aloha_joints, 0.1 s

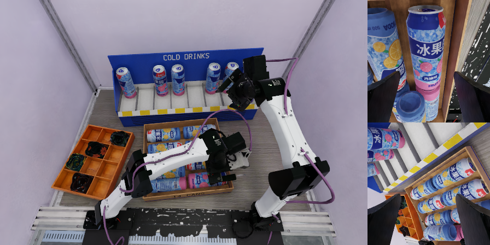R joints 13 97 112 -60 -3 52, 415 -175 316, 66 21 -72, -40 -72 -57, 79. L joints -68 131 128 -74 5 15, 168 -125 125, -2 -24 -97, -99 -11 5, 79. Camera -95 -21 892, 56 2 -83, 1 -100 -2
[-1.195, 2.292, 2.235, -1.292, 0.094, 0.262, 0.88, 0.219, 1.700, 1.955, -1.046, -0.050, 0.907, 0.88]

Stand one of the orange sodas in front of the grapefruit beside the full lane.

[-1.192, 2.299, 2.232, -1.287, 0.089, 0.262, 0.89, 0.218, 1.700, 1.961, -1.043, -0.052, 0.907, 0.88]
